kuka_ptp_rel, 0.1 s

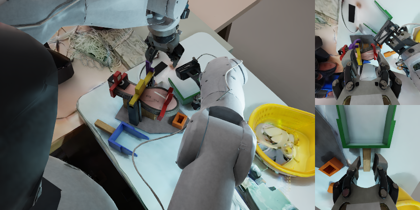R joints -169 102 96 -46 52 -32 29, 588 -45 68, 22 24 -95, 87 -48 8, 34. L joints -27 -94 58 -51 -77 28 -62, 557 76 241, 11 0 -99, 9 -100 1, 59. Camera 16 -229 986, 46 28 -84, 52 -85 0

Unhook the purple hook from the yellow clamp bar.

R: GRIP(37.1)
L: GRIP(59.5)
